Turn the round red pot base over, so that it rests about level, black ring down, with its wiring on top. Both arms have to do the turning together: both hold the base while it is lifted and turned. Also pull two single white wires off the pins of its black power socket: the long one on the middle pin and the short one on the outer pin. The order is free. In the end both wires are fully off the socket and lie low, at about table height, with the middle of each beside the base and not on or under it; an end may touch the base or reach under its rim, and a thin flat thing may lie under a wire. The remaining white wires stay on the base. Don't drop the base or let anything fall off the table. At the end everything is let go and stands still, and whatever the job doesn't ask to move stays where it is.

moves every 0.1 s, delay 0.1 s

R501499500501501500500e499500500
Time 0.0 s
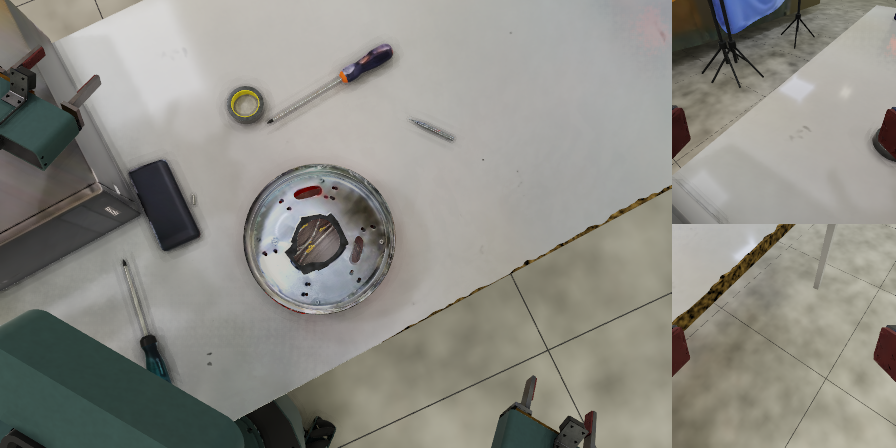C582 R579713214539563567586500449086e528700104 L402696334545538581588499452086e339708221

R505493502504503500500e497500500
R509490503507505500500e493499499
R512487504510507499500e489498498
R515484504512509499500e486497496
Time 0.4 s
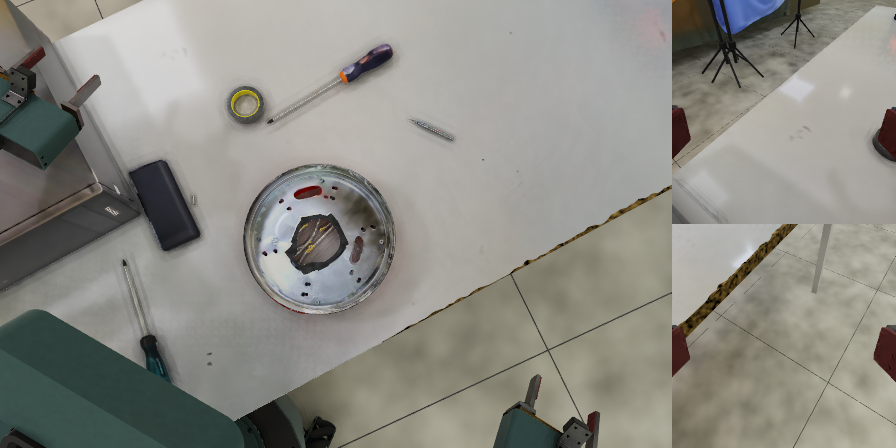C582 R581712215542559568584503445086e526700103 L402696334545538581588499452086e339708221

R516482503514510499500e484496496
R515480502516510499500e480494495
R512479501517509498500e477493494
R509478500517508498500e476491494
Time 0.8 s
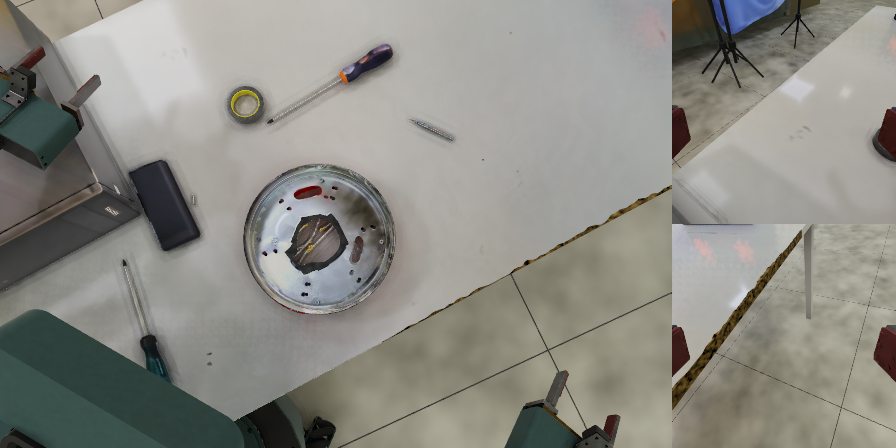C582 R587705216553544572575515436086e518697101 L402696334545538581588499452086e339708221

R503478500517505498500e475490495
R497479501517503498500e474489495
R491481502516500499500e473488495
R484484503514497500500e474487496
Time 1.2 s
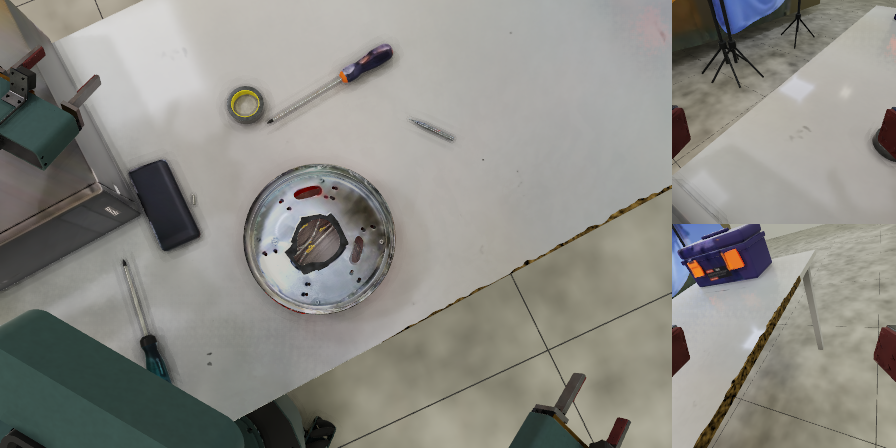C582 R587698216559525577571530436086e508692098 L402696334545538581588499452086e339708221

R477489504513495501500e474485496
R470494505511492502500e474485497
R465499506508490503500e475484498
R462502506507489505500e478485499
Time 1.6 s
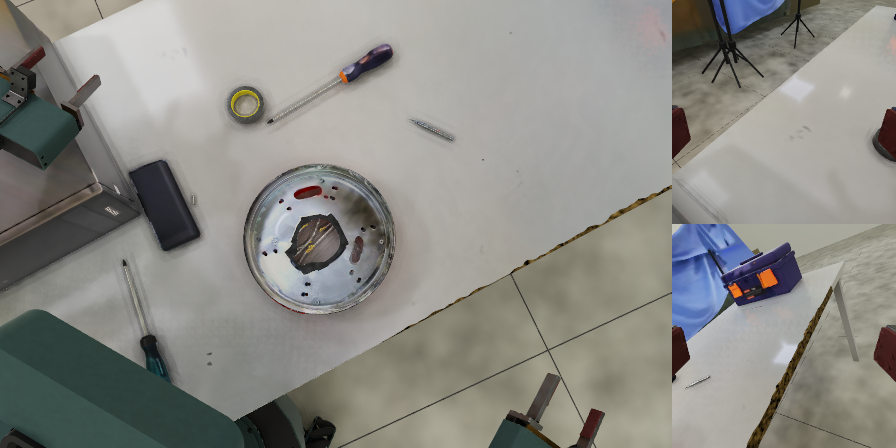C582 R576695218550513585575543449086e497686097 L402696334545538581588499452086e339708221

R461506505505489506500e480486499
R460509504503489507500e481487501
R461510503501489506500e483488501
R466509502501490507500e487490501
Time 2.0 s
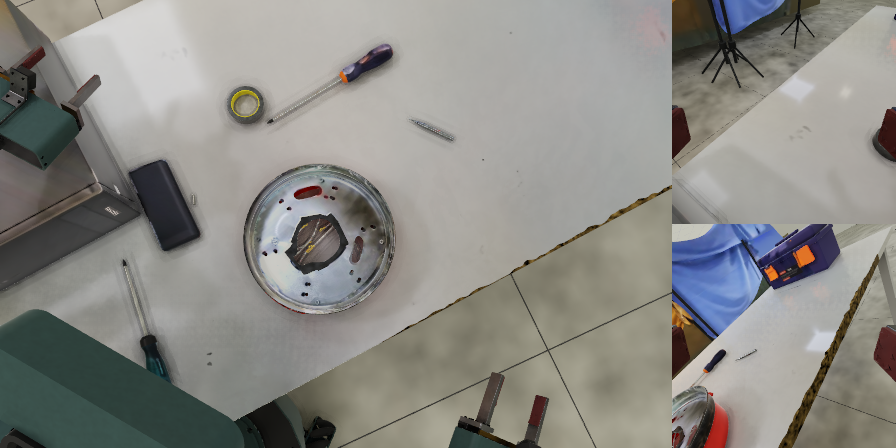C582 R559699220534512593577553465086e488680096 L402696334545538581588499452086e339708221

R472508501501492506500e490492501
R480505500500494504500e493494501
R489501500500497502500e496497501
R497498501e499499501
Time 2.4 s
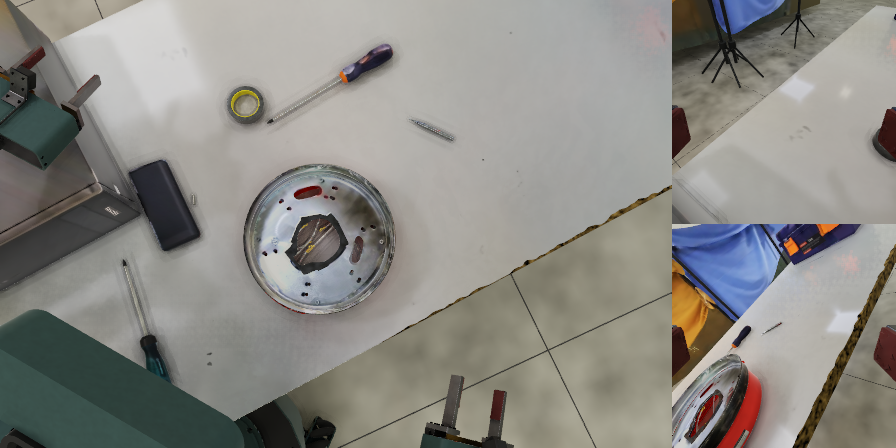C582 R548703220523515596575560473086e484676096 L402696334545538581588499452086e339708221

R500497501
R501496501
R502496501
R502496501
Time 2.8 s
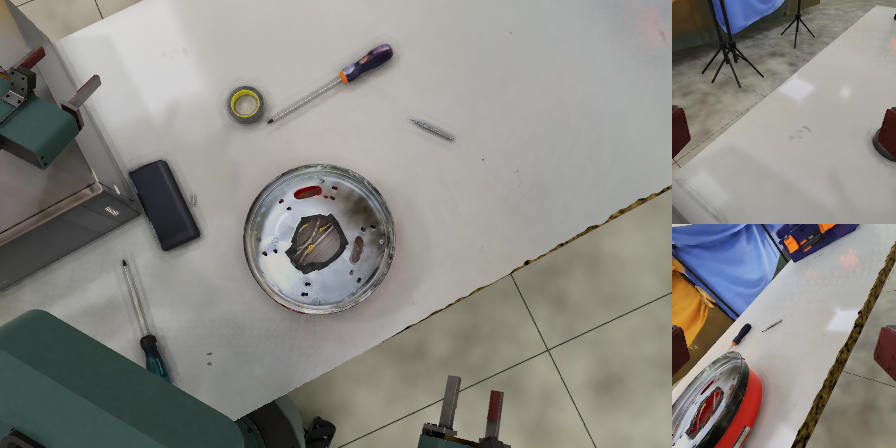C582 R547704220523515596575560473086e484676096 L402696334545538581588499452086e338708220

R501496501
R500498501
R501499500
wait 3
R497501501500498500495 L498499498501501499495
R494502503500496500495 L497498495503503498495
R487506505499491501494 L493498488505506496494
R481510507498488501494 L489496482506509495494
R476514506496484502494 L487494474507512495494
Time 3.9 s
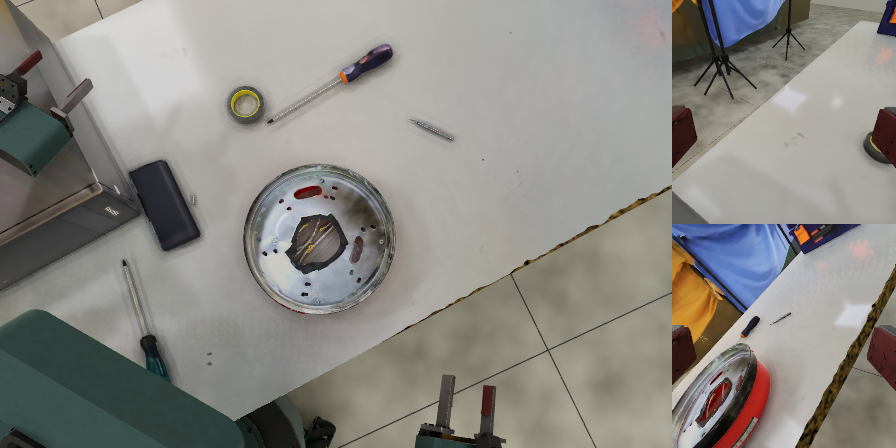C582 R544705222514515598577561479079e492678093 L401693331552530580584498446079e328701215

R472517506495482504494 L488492470508515494494
R472520503494482507500 L494494468505520495500e424431505
R474521501493482510500 L500496468503524497500
R479520501491485513500 L513500473502527500500
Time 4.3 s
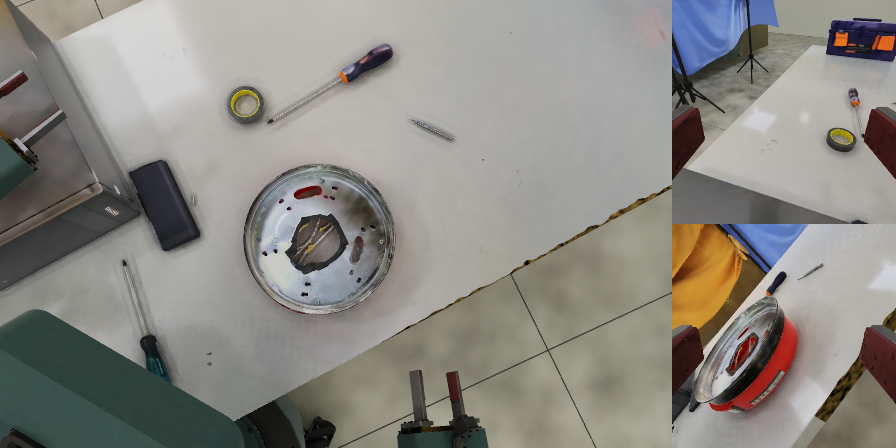C582 R532712224488523597573568493073e516683086 L397689319572517567568497427073e301678213

R484518501489488515500 L521504479500529501500
R490515503488492517500 L531505485499530503500
R494513504487495519500 L537507489499529506500
R497511507486498521500 L543507492501529508500
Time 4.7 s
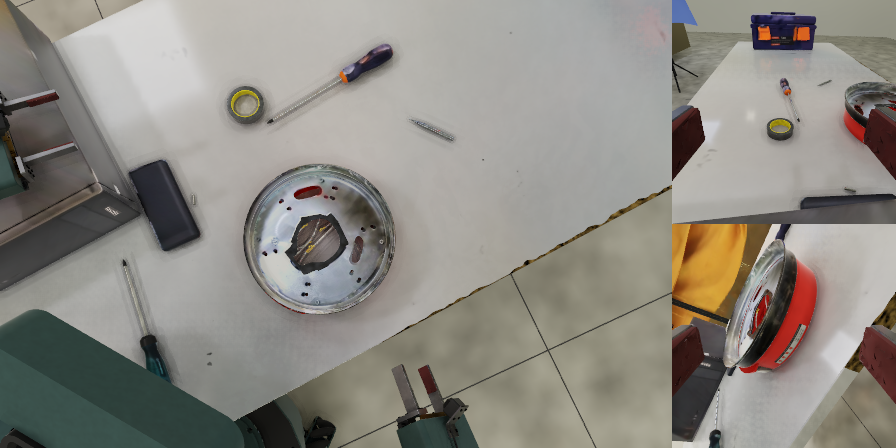C582 R526719225467531589553584490072e544686088 L407691311593519532533498406072e284656245

R498509510485501523500 L546507493501529509500
R499506513483503525500 L547507493503527511500
R500505514482504526500 L546508493504526512500
R501504516481506527500 L541511493504524513500
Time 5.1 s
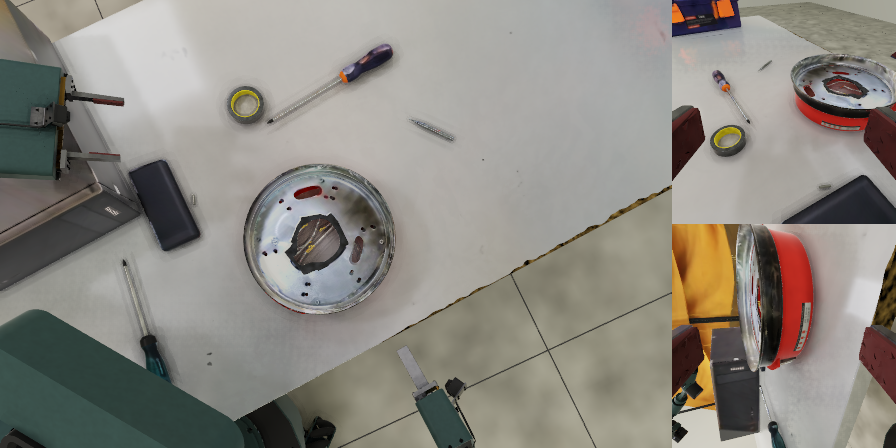C582 R525722229456537582518593467072e560688098 L426695308594533494493501400072e295641287

R499503518479508529500 L538514493504523514500
R499502519478508529500 L533519493503521513500
R498503519476508529500 L530524492502520513500
R498504519474509528500 L529530492500519510500
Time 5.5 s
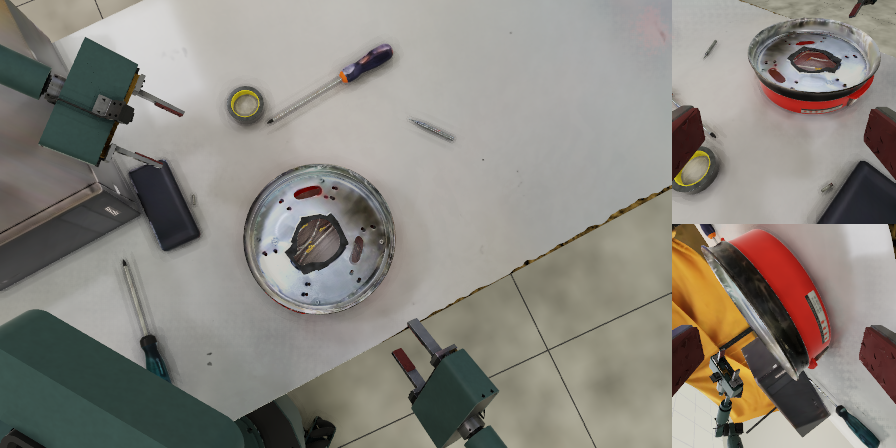C582 R524724236448542574473575439072e568693110 L441701306580551468462502408072e323624314

R497505519473510528500 L530534491499519506500
R498506516474509524500 L530535490497516501500
R498506512476507521500 L531533488496513497500
R499506509480506516500 L528529489495509495500
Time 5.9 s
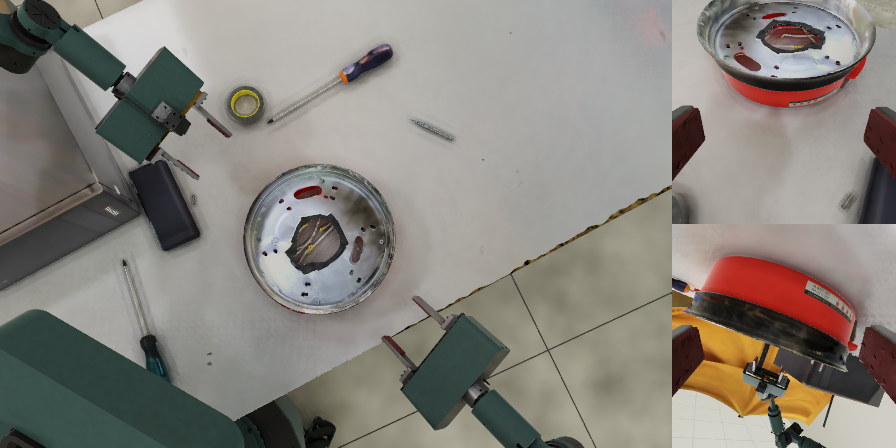C582 R523727243440547565441529425072e573696123 L454715303566554449440497420072e352625323

R499505506483505512500 L524524490495507493500
R500504504489503507500 L516516493497504494500
R500502503494502504500 L510511494498502496500
R500501501497501502500 L505505497
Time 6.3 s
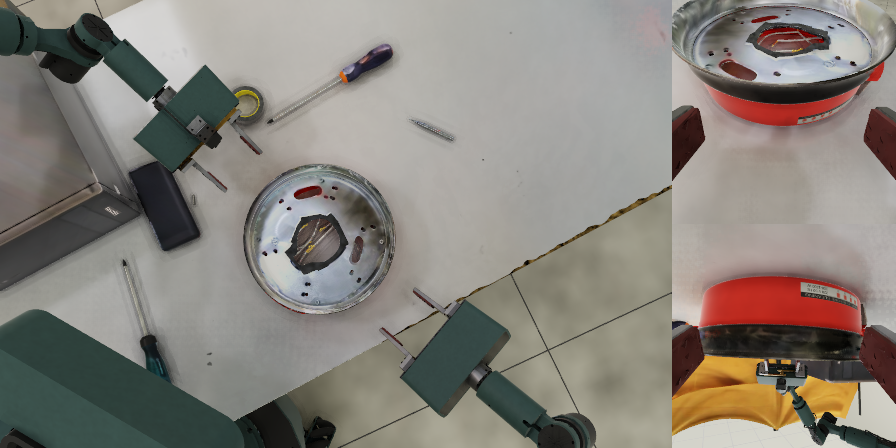C582 R523729245436550559433502426072e576696131 L462723300566546440433499425072e364638324

L502502499
hold
hold
hold
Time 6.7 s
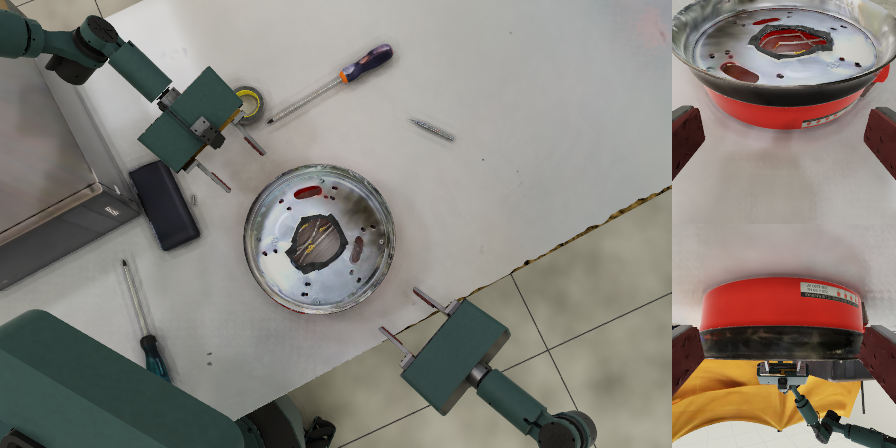C582 R523729246436550558433501426072e576697132 L463724300566545440433499426072e366640323

R497503503 L502504497
R493506506 L505509495
R486511513 L510519490
R482515518 L513526486500499499500
R482513517 L513525485
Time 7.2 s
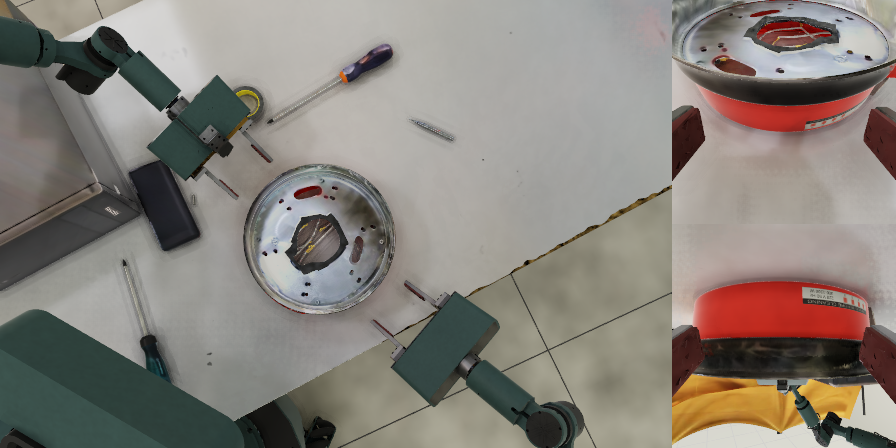C582 R519733249436550558433500426072e573699135 L466729297567545440433500425072e369644322

R484510515 L512521487
R489506510 L510512490
R493503507 L507506493
R496501504 L505502495
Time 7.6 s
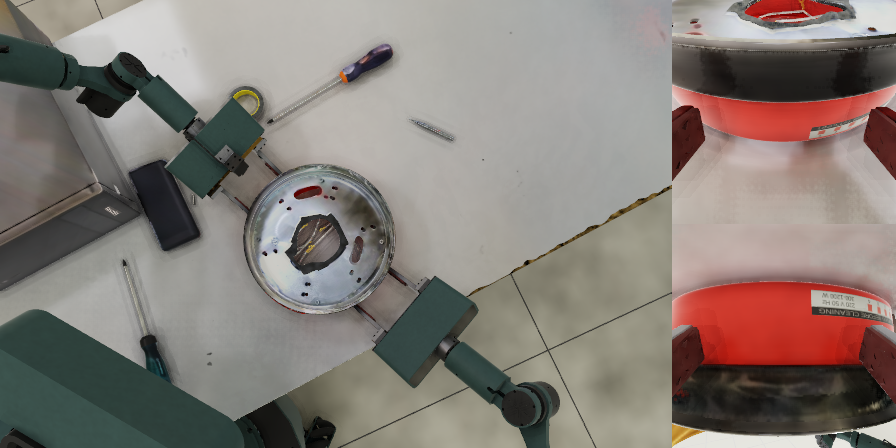C582 R513736255436550558433500426072e570701141 L471736292567544440434500425072e373651320

R497500502 L503501497
R498500502500500500495 L502500498500500500495
R498500502500500500495 L502500498500500500495
R498499501500500501495 L502499499500500500495
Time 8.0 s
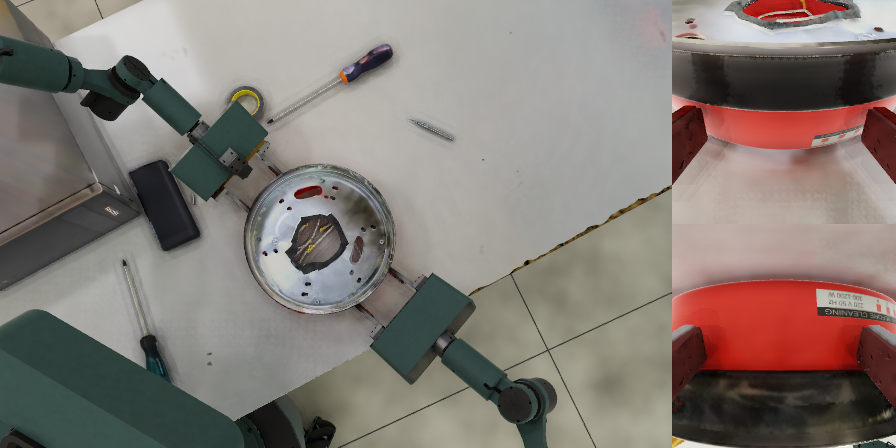C582 R513737256436551558433500426069e570702142 L472737291567544441434500425070e374651320

R498499501500500501495 L501499499499500500495
R499499500500500500495 L501499499499500500495
R499499500500500500495 L501500500500500500495
R499500500500500500495 L501500500500500500495
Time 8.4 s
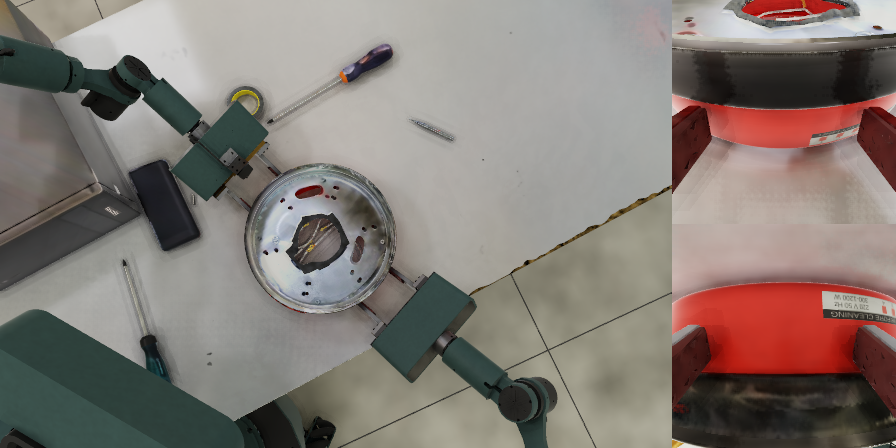C582 R513737256437551558432500427065e569702142 L472737291567544441434500425066e374652320

R499500500500500500509 L500499499500500500495
R499499500500500500495 L500499499500500500509
R499499500500499500495 L501499500500500500495
R499500500500499500495 L501499500500500500495
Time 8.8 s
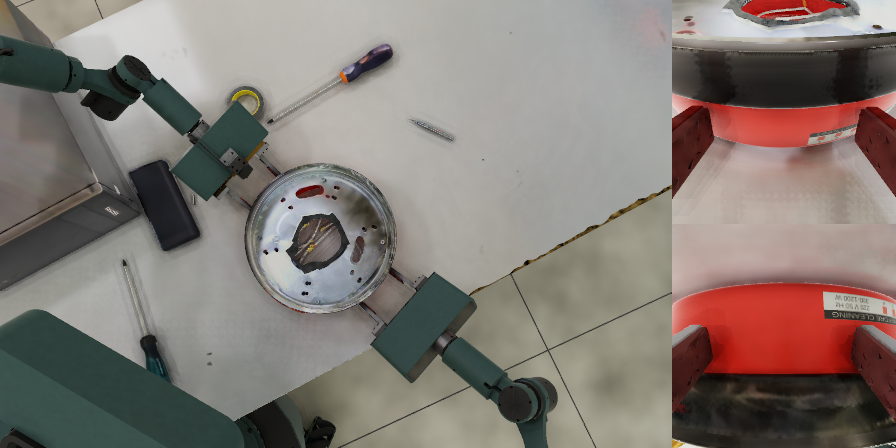C582 R513737256437551558432500427063e570702142 L472737292567545441434500425064e374651320

R498498499501499500495 L501500499500500500495
R499499499501500500495 L501500499499500500495
L501499500499500500495
L500499500500499500509
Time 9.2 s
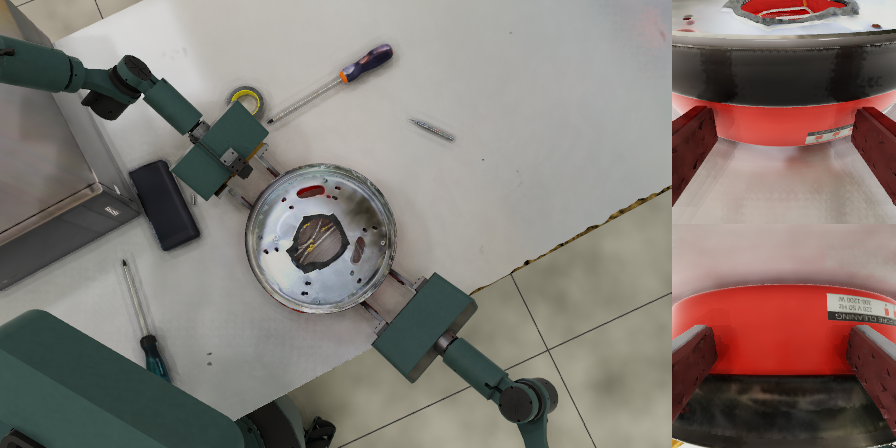C582 R513737256437551559432500427059e570702142 L472737292567545441433500425060e374651320

hold
hold
hold
hold
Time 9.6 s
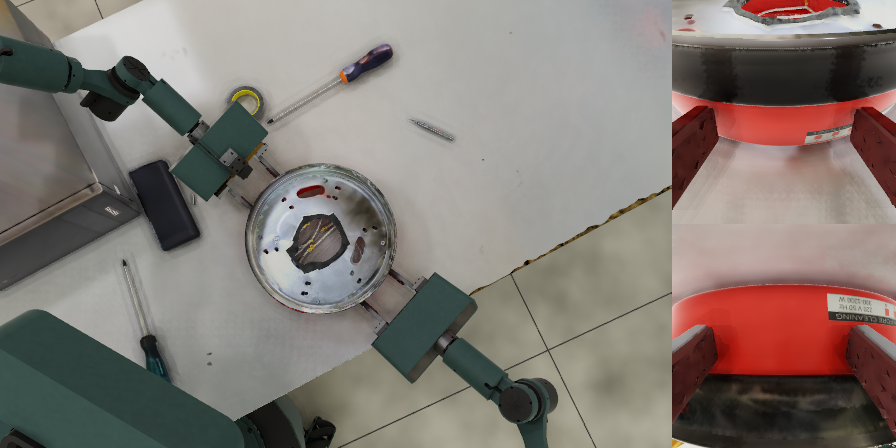C582 R513737256437551559432500427059e570702142 L472737292567545441434501425060e374651320

R499499501500499500495 L501499499499500500506
R498499501500499500506 L502499498
R498499500501500501500 L502499499499500499500
R498499500502500502506 L501499499498500498506
R497498500502499502500 L501499498498500498500
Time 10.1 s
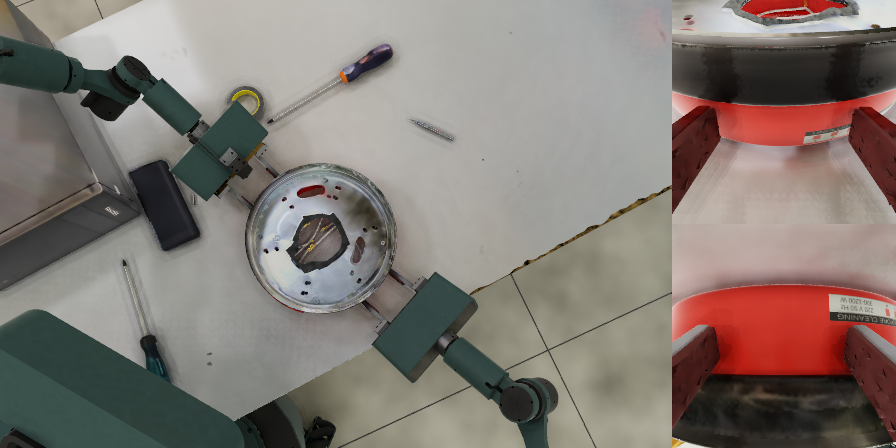C582 R514737256437550559432500427057e569702142 L472737292567544441434501425058e374652320

R497498500502500502500 L502499498498500498500
R498497501502500503500 L502497499498500498500
R497495501502499503500 L502495498497500498500
R497492500 L502492498497500498500
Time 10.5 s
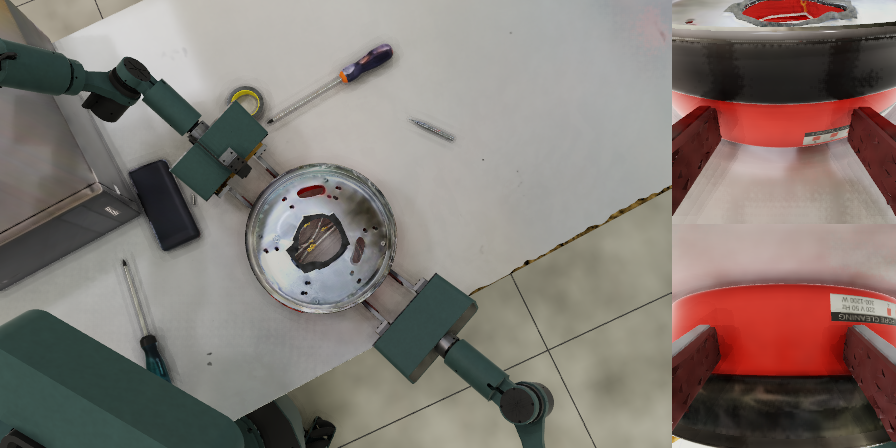C582 R513737256435547560432500427056e568703140 L472737292568541440434501425057e374654319

R497490500502500502500 L502489498498500498500
R498488501503500502500 L502487499498500497500
R499488501503500502500 L502487499498500497500
R499487501503499501500 L503486500499500497500
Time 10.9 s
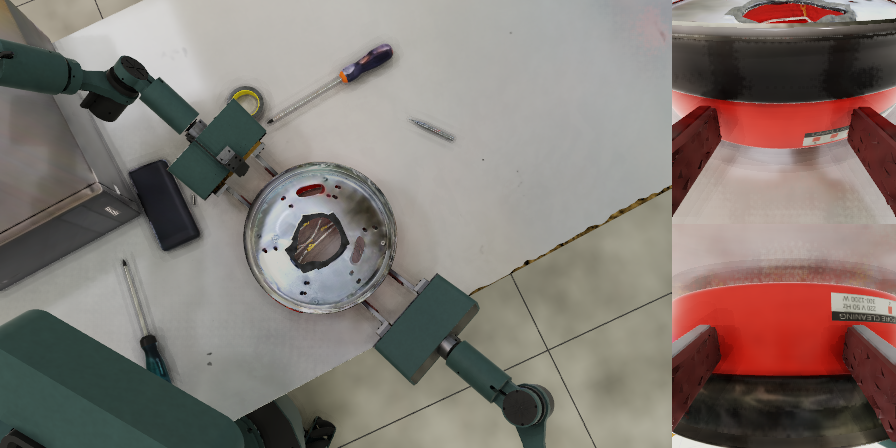C582 R513734256434544561432500427056e567703140 L472734291570538439434501425057e372654320

R499487502504499501500 L503486500499500496500
R500486503505500500500 L504485501500500495500
R500486502505500499500 L504485501502500495500
R501486503506499498500 L504484501503500494500
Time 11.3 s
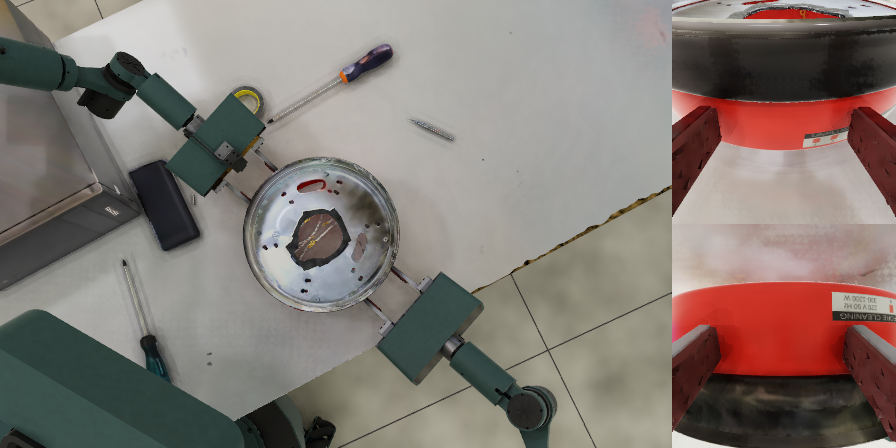C582 R514729257434541563432505427056e567703139 L472729292572535439434506425057e370653320

R502486504507499497500 L505484502503500493500
R502485504508500497500 L505484502504501492500
R501485504509500496500 L505484502504501492500
R501486504510499495500 L505484502505501491500
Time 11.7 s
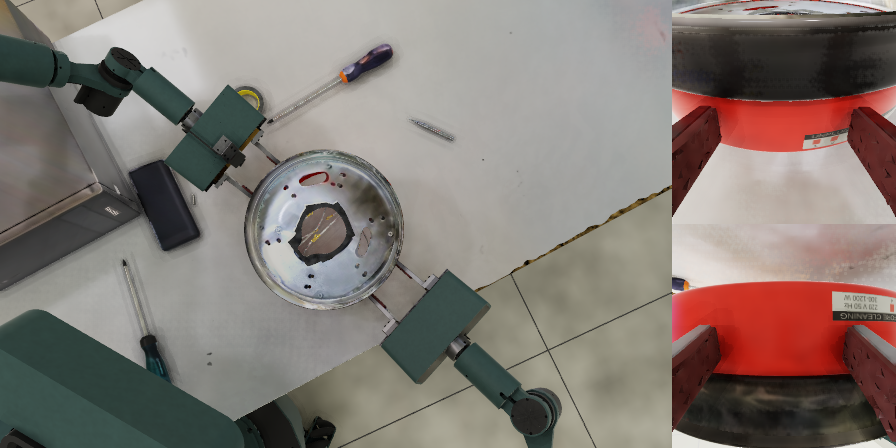C582 R516723259436537567433516428056e567703138 L474723294575531441435518426057e367652321

R502485504511499495500 L505485503506501490500
R502485504511499494500 L506485503507500490500
R502486505512499493500 L506485503508501489500
R502486505512499493506 L505484503508501489500
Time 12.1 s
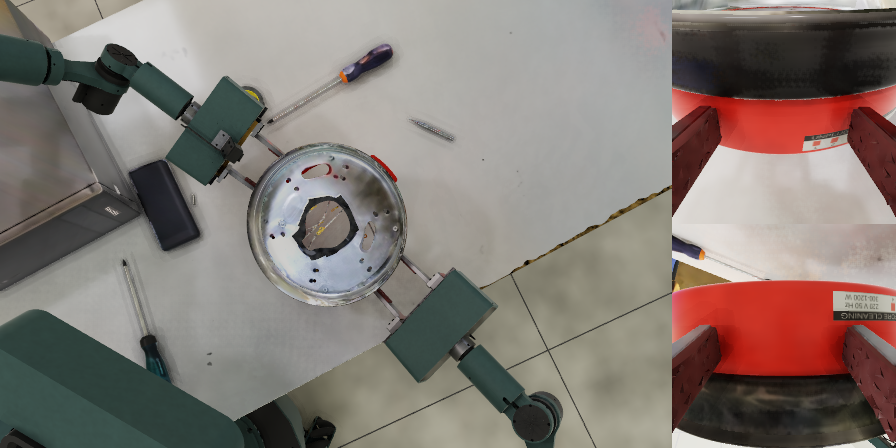C582 R517718261439532572436534431056e566703137 L476718296578527444438535430057e364653320

R502486504512498493500 L505484502508501489500
R501486503513498492500 L505485502509501488500
R501487503513499492500 L504486502509501488500
R501487503512498492500 L504486501509502489500
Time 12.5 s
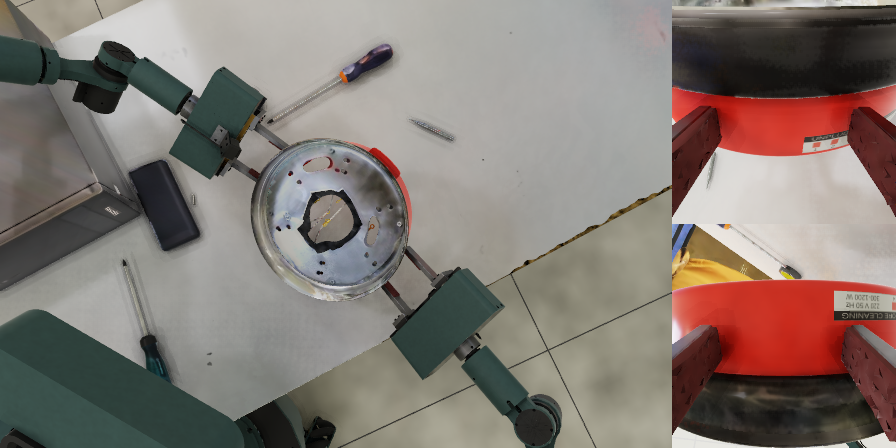C582 R519712263441526577443554438055e564704136 L478712298581521446444555438057e362654320

R500488503512498492500 L504486500509502489500
R500488502513498492500 L503486500509502488500
R500488502513498492500 L503487500509502488500
R499489501512498492500 L502487500509502489500
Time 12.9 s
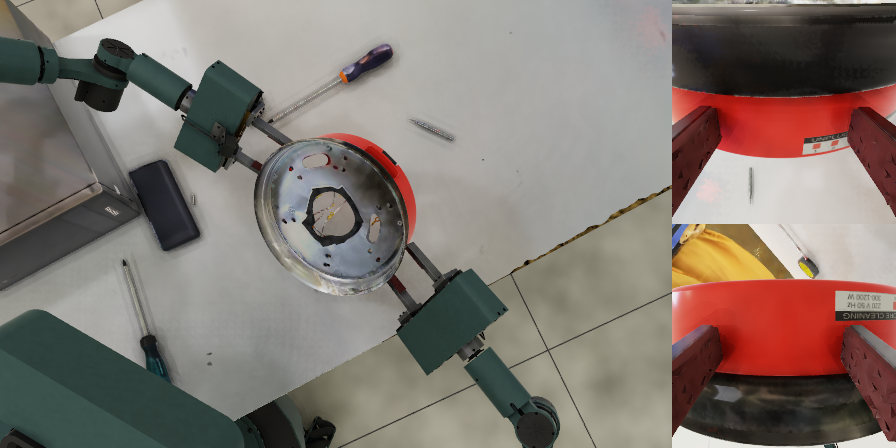C582 R520707264442519579452571448054e561705135 L479707299583516447454572449057e360656319

R499489501512498492500 L502488499509502489500
R499489501512497492500 L502488498509502489500
R498490500512497492500 L502489498510502489500
R498491500512498491500 L501489498510503489500
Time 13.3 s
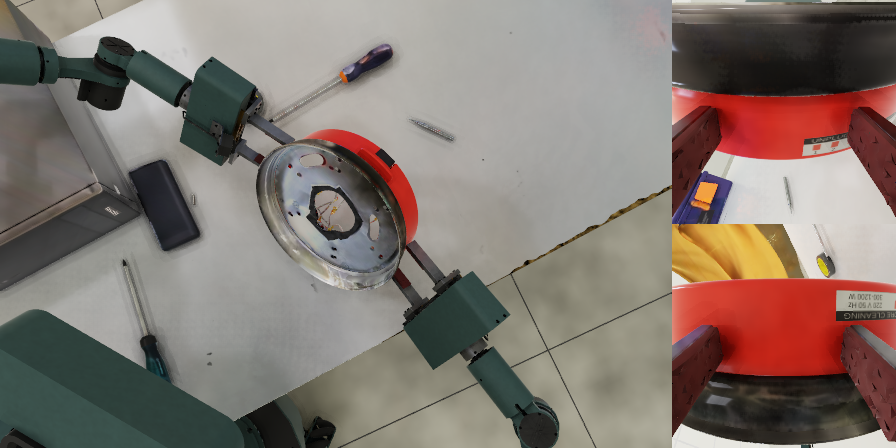C582 R521702265441512580464585461054e557707136 L480703300584510447465586462057e359658318

R498491500511498491506 L501490497509503490500
R498492499511497491500 L501490497510503490500
R498492499512497491500 L500490497510503489500
R497493499512497491506 L500491496510503489500
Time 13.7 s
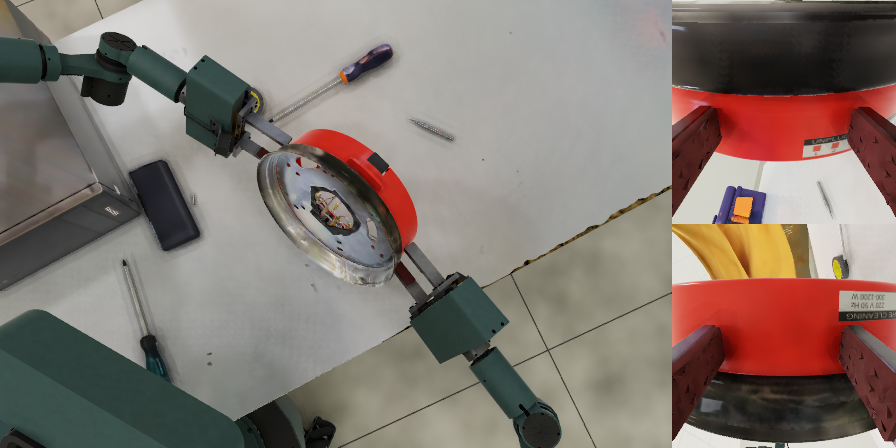C582 R521698265440506580478594476052e554708136 L480699300583506445478595477057e359660318

R497494499511497491500 L500492496510503490500
R497495498511498491500 L500493496510503490500
R497495498512498491500 L499493495510503490500
R496495498511497491500 L499494495510503490500
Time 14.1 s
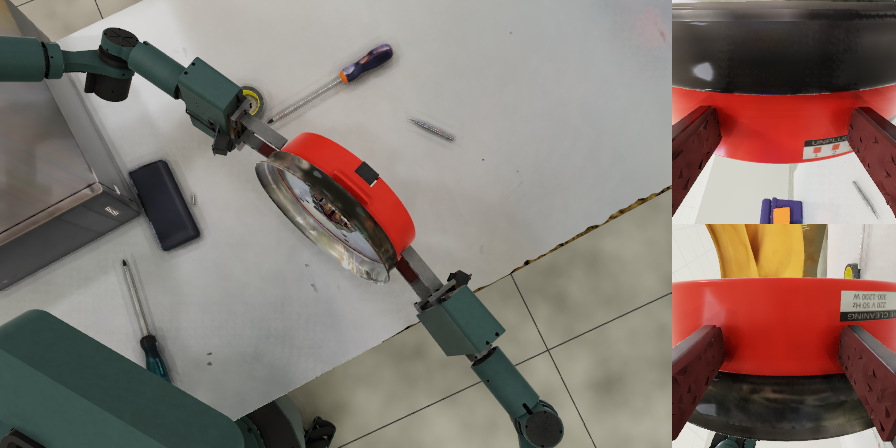C582 R520696265438501579492599492052e552709137 L480696299582503443492599494057e360661317

R496496498511497491500 L500494496511503490500
R497497498511497490500 L499495496511503490500
R497497498511497490500 L499496495511503490500
R497498498511497490500 L499496494511503490500
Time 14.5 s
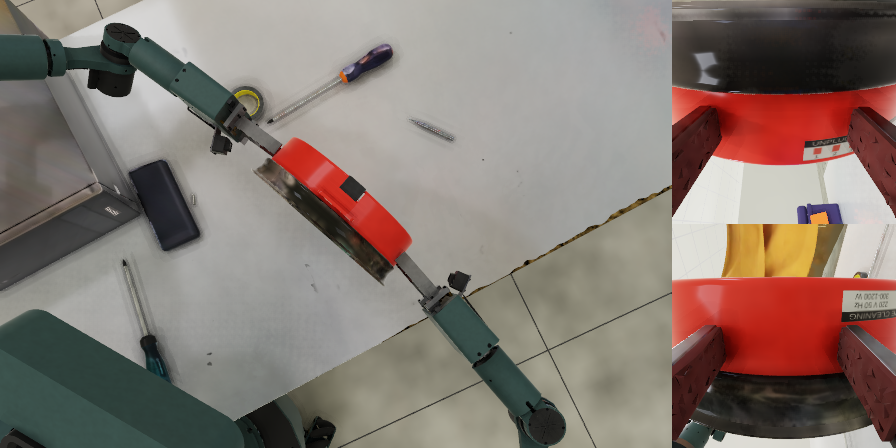C582 R519694264435498576507599509051e550710139 L479695298580501440506599511057e360662317

R497498498511498490506 L499497495511503490500
R497499498511498490500 L499498495511503490500
R496500498510497490500 L499498495511503491500
R497500498510497490500 L499499495511503491500
